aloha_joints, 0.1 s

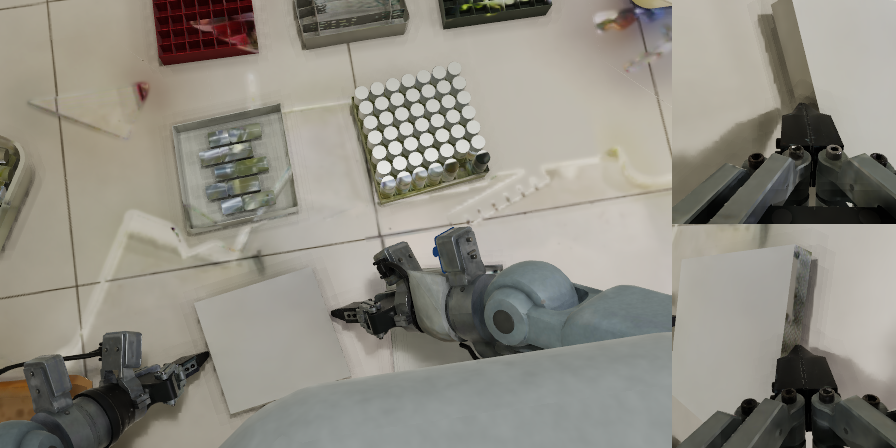R joints -55 54 -39 81 71 -16 -5, 231 18 25, 15 68 -72, 33 -72 -61, 0. L joints 91 -48 -7 -82 -58 18 23, 201 193 27, 35 -60 -72, -9 -78 61, 0. Camera 103 37 1208, 20 -3 -98, -14 -99 0
[1.583, -0.843, -0.131, -1.425, -1.011, 0.312, 0.408, 0.00, -0.958, 0.944, -0.682, 1.407, 1.234, -0.286, -0.079, 0.00]

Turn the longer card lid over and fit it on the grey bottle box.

[1.522, -0.830, -0.152, -1.495, -1.034, 0.416, 0.335, 0.00, -0.917, 0.957, -0.644, 1.469, 1.278, -0.354, 0.025, 0.00]
